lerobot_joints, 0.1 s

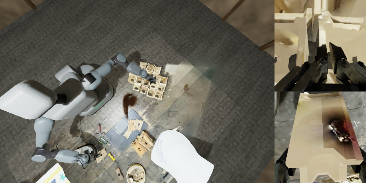R joints -27 34 -37 73 -85 29 -25, 527 -438 121, 42 -7 -91, 16 99 0, 67. L joints 88 -26 -26 -59 -83 10 3, 341 774 145, 58 33 -75, 52 -85 3, 7. Camera 411 341 1449, -12 12 -98, 69 72 0
{"right_j1.pos": -26.7, "right_j2.pos": 33.7, "right_j3.pos": -36.6, "right_j4.pos": 72.9, "right_j5.pos": -84.7, "right_j6.pos": 29.1, "right_j7.pos": -25.4, "right_grip.pos": 66, "left_j1.pos": 87.6, "left_j2.pos": -25.8, "left_j3.pos": -26.2, "left_j4.pos": -59.1, "left_j5.pos": -83.3, "left_j6.pos": 9.9, "left_j7.pos": 3.2, "left_grip.pos": 7}

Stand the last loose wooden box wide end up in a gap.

{"right_j1.pos": -26.7, "right_j2.pos": 33.7, "right_j3.pos": -36.6, "right_j4.pos": 72.9, "right_j5.pos": -84.7, "right_j6.pos": 29.1, "right_j7.pos": -25.4, "right_grip.pos": 25, "left_j1.pos": 87.4, "left_j2.pos": -25.6, "left_j3.pos": -26.1, "left_j4.pos": -59.0, "left_j5.pos": -83.4, "left_j6.pos": 10.7, "left_j7.pos": 3.1, "left_grip.pos": 0}
